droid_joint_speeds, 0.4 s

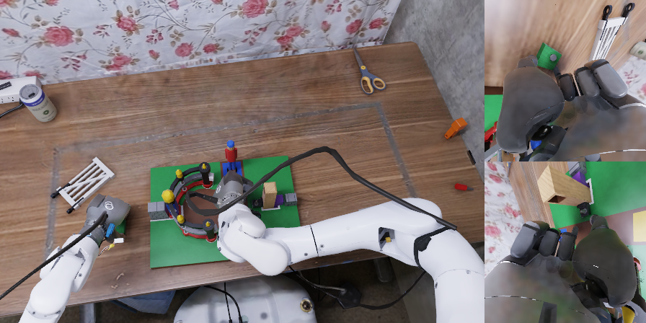R joints 2 -29 -99 -114 -81 -42 73, 471 -36 74, 12 -66 -74, -97 -24 6, 34, tips -69 -143 225, -66 -187 228, -24 -140 128, -9 -151 127, 10 -155 115. L joints 67 57 13 -109 60 -6 -19, 483 311 15, 2 27 -96, 100 -8 0, 37, tips -69 150 209, -69 198 210, -31 151 116, -11 156 108, 6 158 101. Camera 112 38 1037, 45 -8 -89, -17 -98 0

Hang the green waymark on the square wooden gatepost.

[0.00, 0.00, 0.00, 0.00, 0.00, 0.00, 0.00, 0.62, 0.000, 0.000, 0.000, 0.000, 0.000, 0.000, 0.000, 0.000, 0.000, 0.000, 0.000, 0.000, 0.000, 0.000, 0.000, 0.01, 0.00, -0.01, 0.00, -0.01, -0.01, 0.02, 1.00, 0.000, 0.000, 0.000, 0.000, 0.000, 0.000, 0.000, 0.000, 0.000, 0.000, 0.000, 0.000, 0.000, 0.000, 0.000]
